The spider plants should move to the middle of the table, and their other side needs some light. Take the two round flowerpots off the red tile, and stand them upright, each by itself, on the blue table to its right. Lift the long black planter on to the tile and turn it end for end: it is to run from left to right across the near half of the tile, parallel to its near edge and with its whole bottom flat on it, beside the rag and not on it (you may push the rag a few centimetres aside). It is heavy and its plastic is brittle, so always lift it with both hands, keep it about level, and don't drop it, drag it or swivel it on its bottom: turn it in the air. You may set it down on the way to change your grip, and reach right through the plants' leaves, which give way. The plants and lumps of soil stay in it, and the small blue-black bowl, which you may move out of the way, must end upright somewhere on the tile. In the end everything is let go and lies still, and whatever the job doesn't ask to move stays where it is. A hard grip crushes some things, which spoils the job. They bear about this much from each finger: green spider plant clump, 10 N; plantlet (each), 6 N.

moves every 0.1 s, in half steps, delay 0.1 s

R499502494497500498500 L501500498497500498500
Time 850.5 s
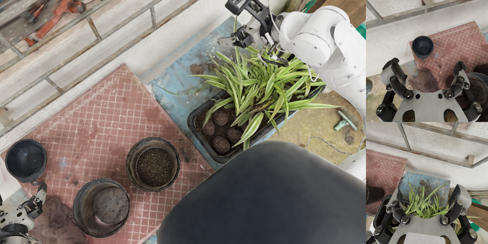C576 R534686362438561549560496580121e629683290 L398711259471557577593499536121e472704163

R495504490494500494500 L504502498492500497500
R488506478487498487490 L508500495484502495493
R483510467479498481490e510432554 L512500493479504491493
R480512458473498475483e505406570 L513496492473506487487e428474489
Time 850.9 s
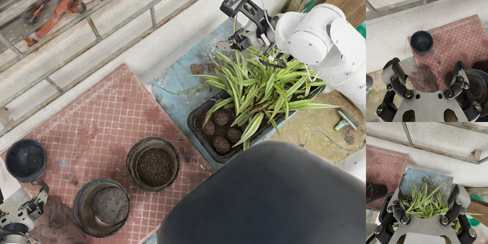C576 R532688358442569544560500580115e628680295 L399712257474565572593499536117e468703164

R481516452469498468488 L517498489467506485490e410462484
R478514450466496468482 L515502484461506487485
R472508448466496471487e444438571 L520504484460506484490
R467508445466498471481e453394569 L516502482459506483485e354362453
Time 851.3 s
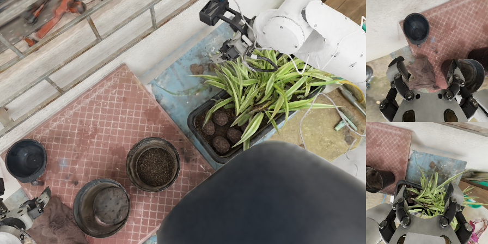C576 R529693347459588522559507580093e623666308 L404712254486583555594494533100e450694161

R477512447464500464487e449372564 L511506476455508485489e366346475
R475518436460500459481e429366561 L509508472454506487484
R471522427456502457487e409374555 L509504475457504486489
R465530415458508458483e398398546 L516504475459502483484
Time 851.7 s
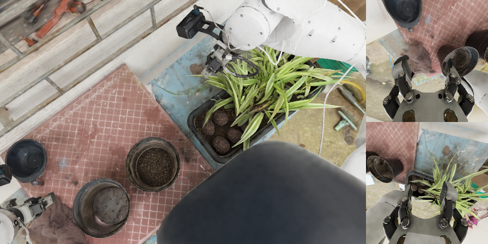C576 R522697334475597498559517579070e613651319 L410714250502596527595490530082e426667159

R462534411464512460489e394432534 L516502472459498483488
R461538420480512475489 L526506464463490483484e468404541
R459542416488514490494 L532506459465482484489e480424530
R460548412495518497500 L538512453479472489488
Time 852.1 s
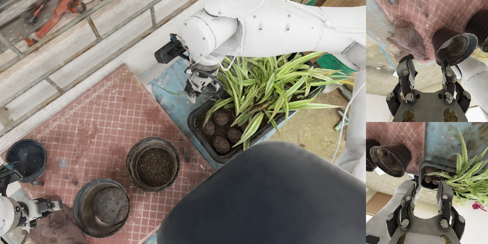C576 R514704316494597478570520568053e596640325 L417716244517599501591484538062e418648165

R459550409502520501500e466490504 L548514455491464492492
R462550408504520505500e456424502 L551518454502462497494
R470548418509520504500 L548520459509464501500
R473544432512522503500e437424495 L538514467509470504500
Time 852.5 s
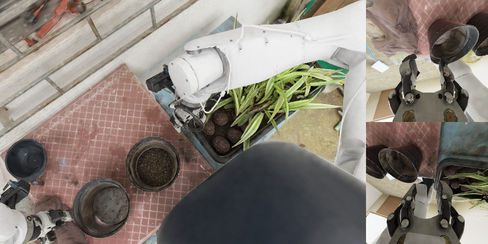C576 R505713299488597477579523557052e588637326 L426719236521598502577482561052e419642159

R479544434512520500500e437454495 L532510473508476503500
R489532455510512499500e451476494 L522506481506484502500
R495520471506504499500 L511506486503490502500
R496508488 L506502494502494501500
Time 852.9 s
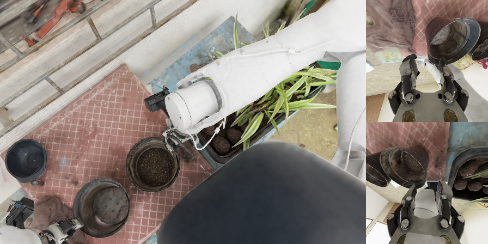C576 R500720288485598485585521549052e578629325 L432721232518598511567480571052e422640149

R500502493 L502500497
Re497492498
hold
hold
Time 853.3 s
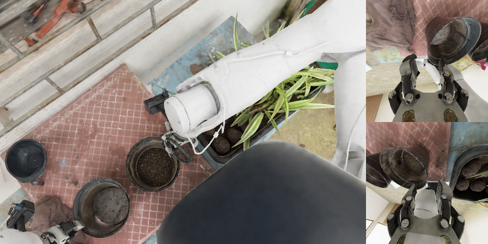C576 R500721287485598486585521548052e577629325 L432721231518598512566479572052e423639148

hold
hold
R501510496 L502510501
R501520496 L503518499
R499540490 L509538501
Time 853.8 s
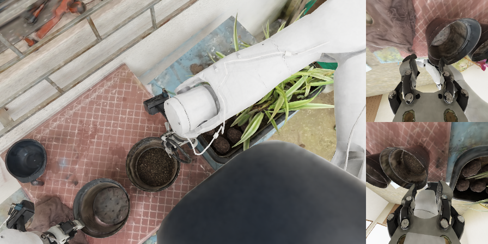C576 R500722287484598486585521549052e576629325 L432722231517598512566479572052e423640148

R497554491e463496495 L512554503
R497560491e457492493 L515558503
R497556498 L513556502
R497542498 L511542502
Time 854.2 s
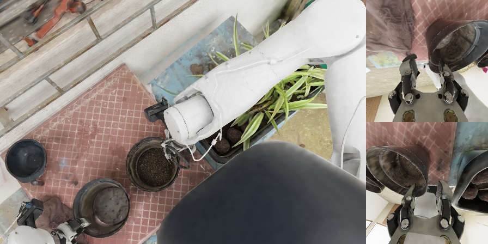C576 R499732284484598485585521549052e570630324 L433732232517598512566479572052e422643150

R498530496 L509530501
R497516501498502499460e480484494 L504514501500500500460
R499506502498500499460e485480493 L503506499500500500460
R501500510503500499462 L503502499500502500462
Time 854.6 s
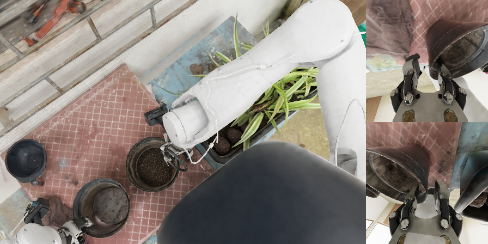C576 R498737283485598484585521548029e566631324 L435736233517598512566479573029e421645152

R498500506502500501481 L503502499500502500481
hold
hold
hold
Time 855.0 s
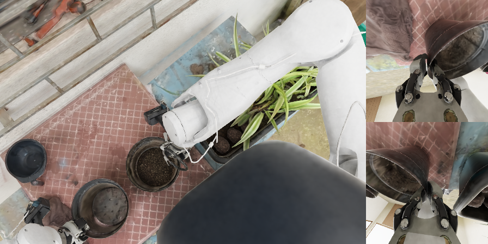C576 R498737284485598485585521549005e566630323 L435737233517598512566479572005e422645152

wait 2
R501494503 L501494498
R499486502 L501488498
R498470499e495460492 L498472499
R496460495e496448488 L495460504
R496466499 L494464506
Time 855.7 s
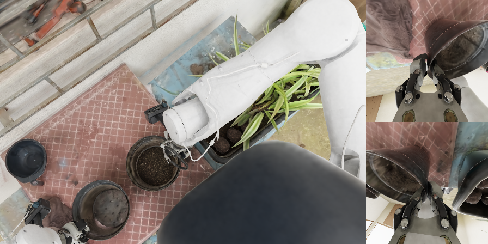C576 R499734284485598485585520548005e566626323 L435734232518598511566480572005e422644151

R497476498 L497474505
R499486494 L498486503
R498492496e494484494 L495492504
R498496496e494486494 L496496502
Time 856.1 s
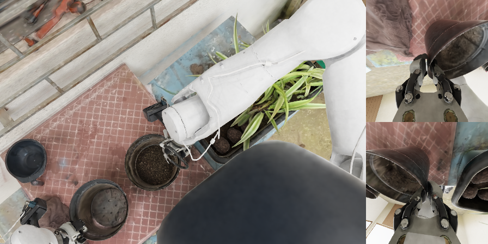C576 R499730284485598485585520549005e566622322 L435730232518598512567479572005e422642150

R498496496 L495496504
R498498496 L495496504
R498498496 L496496502
R498498496 L499496502
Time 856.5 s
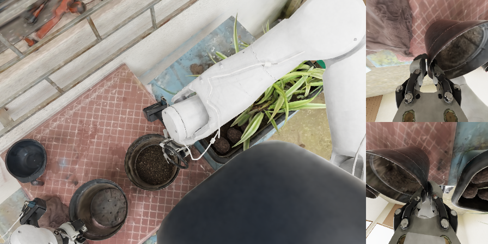C576 R499730284485598485585520549005e565621321 L435730232518598512566479572005e422642150

R498498496
hold
hold
hold
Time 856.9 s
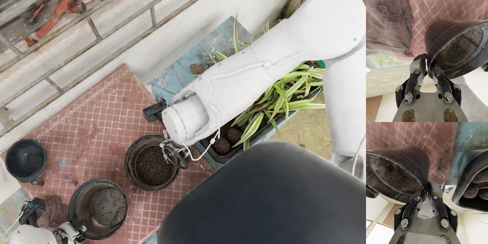C576 R498729284485598485585521549005e565620321 L435729232517598512566479572005e422642150

hold
R498500511
R499500521500502500496
R496500547500506500496 L503500509
R494500565500508500496e507484497 L508500517500498500497
R492500593503510499496e511486498 L519500541501498498497
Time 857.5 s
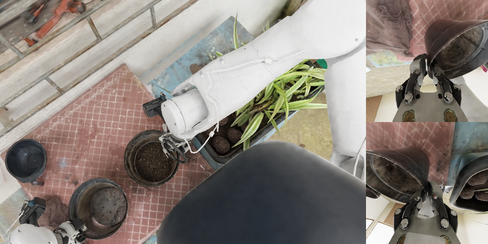C576 R498729289485597484586521547005e567620321 L435729233517598512566480572005e421643152

R495502611503508499496 L527500558501496498497
R498502618502510501496 L539500580500496500497
R504500619503512499496 L544500593500496500497
R515500617503512499496 L551498602503496499497
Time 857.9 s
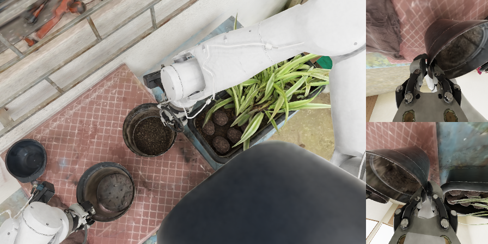C576 R497729309484598485588521543005e569619321 L441729246517598512563480575005e419647163

R524500618502512501496 L551500602503494499497
R542502611500512500496e540518512 L547502600499496502497
R556502605503510499496e549520513 L535500597498498506497
R568504590500510500496 L536498599501496506497
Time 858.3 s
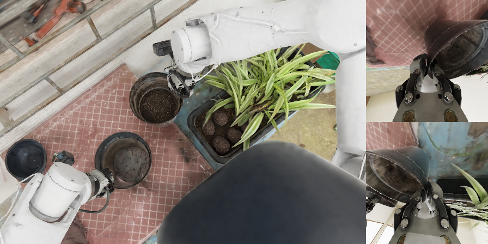C576 R503729331483598487590521538005e575620323 L453729266518597513559478578005e416645187

R578502582500512500496 L543500599501494503497e526472617
R587502578501512498496 L546502599e536478614
R591500573501510498496 L546500599501496503497
R594500568501510498496e571520501 L550502599501494503497
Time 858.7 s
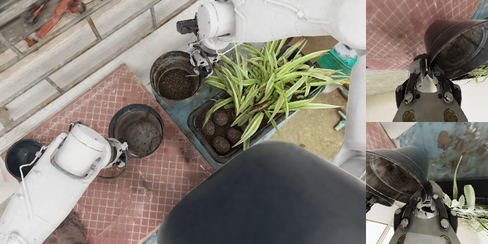C576 R519730347482598487592521532005e586622324 L462729287517598514556479580005e422640210

R596500569500512500496e573524497 L556502598499494502497e563492598
R593500563499514502496 L558502595499494502497
R597502560500512500496 L555500595502494504497
R598504562501510498496 L565504587502494501497
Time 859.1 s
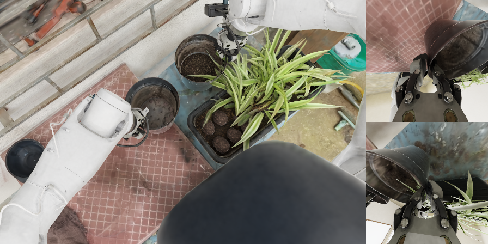C576 R537729359481598488594521526005e598625323 L474729306516598515552479583005e435640229

R598508562501510498496 L571510582500494500497
R593520558500508500496e538536496 L575524572
R593532555501506498496e527544499 L577534562
R569542537 L560542544e590522542
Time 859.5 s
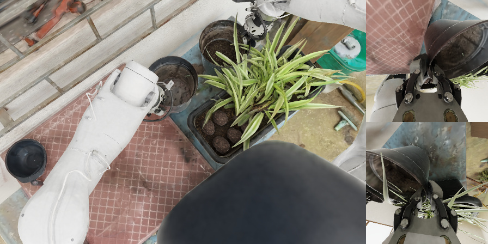C576 R556732371481598490595521523005e605629322 L489731322515598515549479584005e452642243

R549544527 L544544528e575520527
R525536514 L515536514
R513528506 L505528503
R502514501500500500540 L497516501502500501540
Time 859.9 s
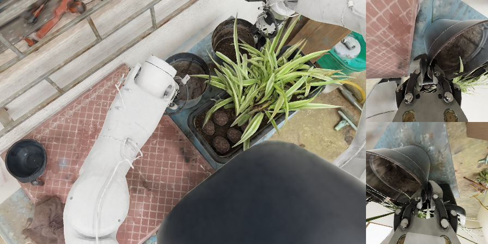C576 R564739376481598490596521521005e605635323 L497738328515598515549479584005e465646248

R503506502500502500540 L500508500500500500540
R504504501500502500530 L503504499500500500531
R507504500501500498510 L500504500499500502511
R506504499 L504504498
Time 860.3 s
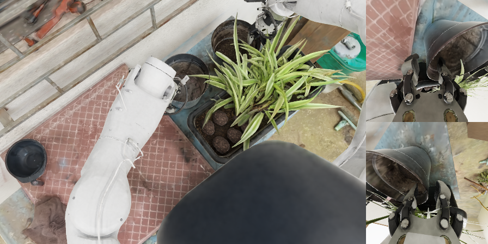C576 R564740376480598490595521521043e604636323 L496739328515598516549479585043e466647248

R506504499
R506504499
R504502501
R503502499
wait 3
Re478482505
Re451464509
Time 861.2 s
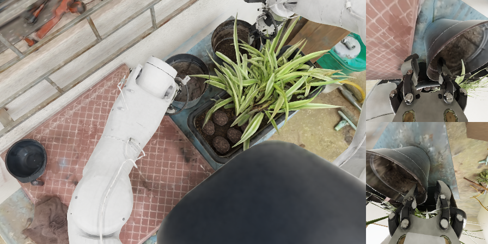C576 R564741376480598490595521521044e603635323 L497740328515598515549480585044e466647248

R502496504e437458509
R507496504
R500492512
R485486512
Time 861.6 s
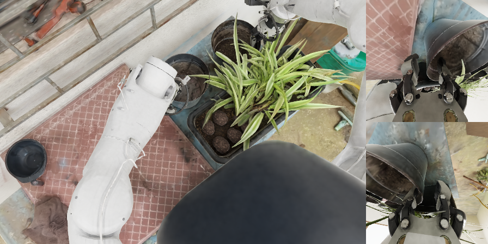C576 R566742374483598489596519521044e597631324 L497740328515598515549480585044e467647248

R486488510
R493494507
hold
hold
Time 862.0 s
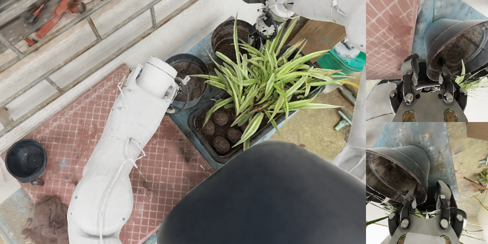C576 R564741375481598490596521521044e596630324 L497740328515598515549480585044e467647248

hold
hold
hold
hold
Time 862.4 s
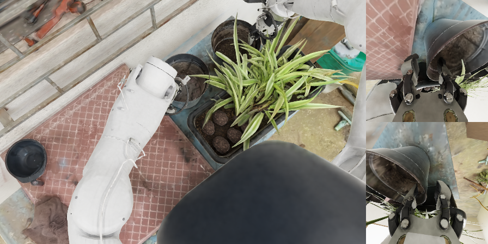C576 R564740376481598490596521521044e595629324 L497740328515598515549480585044e466647248

R502492501 L498490499
R503484502 L497482498
R507464500 L492458497
R513450502 L490440493
R523434501497498501500 L497426479506504502500
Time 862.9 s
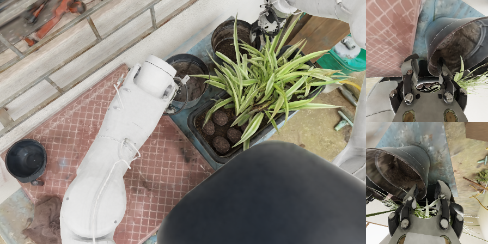C576 R565735377481598491595520522044e597626323 L496735326514598514549480585044e463644247

R535426494498494499500 L508422465507508504500e447424480
R557452475500486500500 L535450439511516509500e455434478
R574478455497476501500 L545482424516522520500
R589498441494474498500 L563502407512524518500
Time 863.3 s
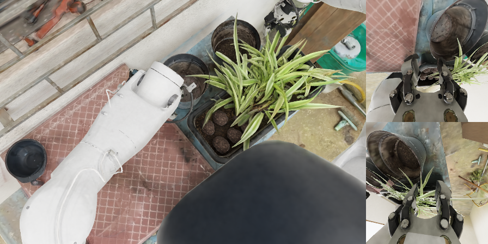C576 R575724374483598488593520530044e605619319 L499724317509598520556478580044e454632244

R586502441497474498500 L569502409514526516500
R583504442497474498500 L565504411515524514500e511460502
R579502444496474499500 L562504412514524516500e530452510
R565502454497480501500 L545504427512520518500
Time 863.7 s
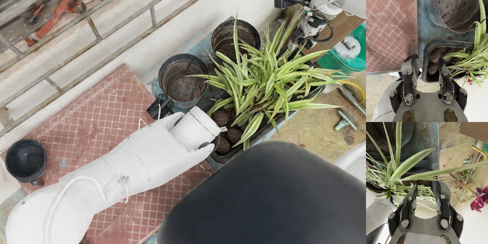C576 R593724362488598483586519548044e615615313 L512725300501596530571478567044e452628242

R553502463498484499500 L540504438510518514500
R534502474498490499500 L527502458506512509500e528476509
R521502483500494500500 L520502473502508504500e524476506
R508502491 L503498492
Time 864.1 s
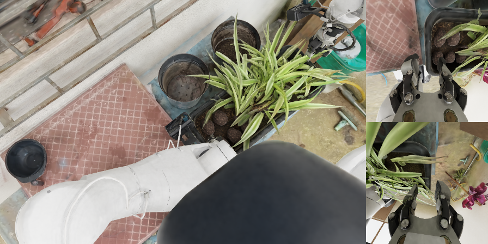C576 R602725356490598481580519556044e620613309 L519726289497594535579481558044e458623245

R502502494
hold
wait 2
R499512497 L501508503502498501494
R499522497498498499500 L501518506502498501494
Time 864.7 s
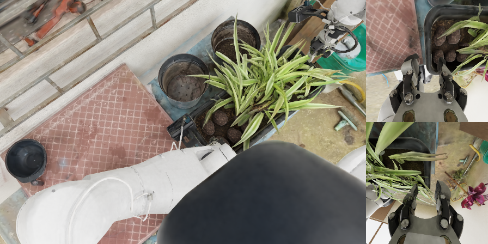C576 R603725355490598481580519557044e621613309 L519726288496593536580481557043e459622245

R499538494 L502534508500498500495
R497548493 L500542514
R498550489 L500548514
R498550489 L501548517
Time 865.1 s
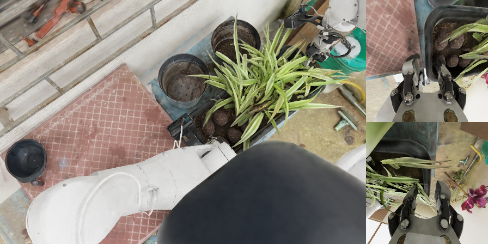C576 R602733354491598481579519558044e621617311 L519733291496593537579481558038e461626247

R499540490 L500538512
R498530492 L500528507
R499516497498500499460 L502516504498500499463
R501506498498500499460 L502506501498500499463e494514498
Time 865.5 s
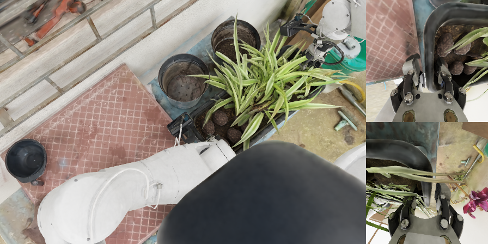C576 R602740353491598480579519558037e620621313 L519739293496593536579481558031e463631248

R503502499500500500470 L502500501500500500477e492510497
R500500500500500500482 L503500499500500500481
R500500500500500500482 L501500498500500500481
R500500500500500500482 L501500498500502500481
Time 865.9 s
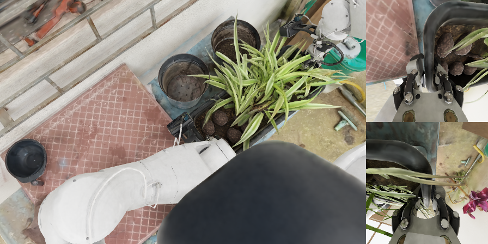C576 R602740353491598480579519558019e620621313 L519740293496593536579481558020e462633248

hold
hold
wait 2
R501488498 L500488500
R499474497 L499476502
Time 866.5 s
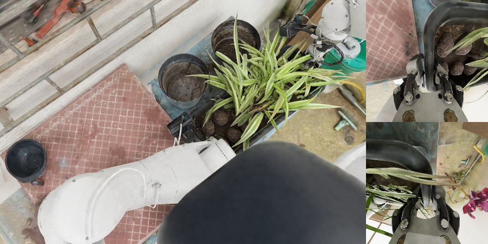C576 R602740352491597480579519558018e620621313 L519740293496593536579481558020e462632247

R494450501 L495452504
R486434507 L488434507
R458446487 L460446488
R435466467 L437464469
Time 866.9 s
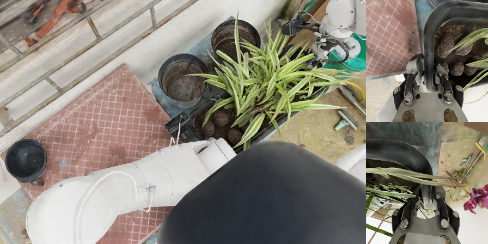C576 R600732349491597479579520558018e620615310 L517732290496594535579482558020e458627245

R419482452502500501490 L420482455
R414488449 L415490454
R411490447 L413494451e438462445
R411490447502500501490 L411494449503500499490e441462440
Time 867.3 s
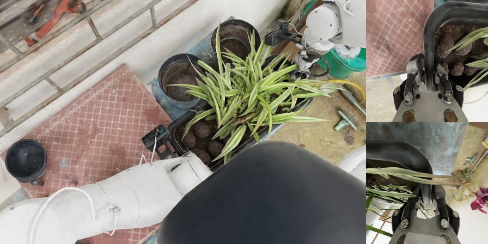C576 R585730338492597479580519557018e618609309 L501730280497594535580481558020e445621236

R412492445501502503490 L410492451503502499490
R413494443 L409492453502504501490
R417494444502504501490 L409494460502506501490
R418494442502508501490 L405496467502508501490
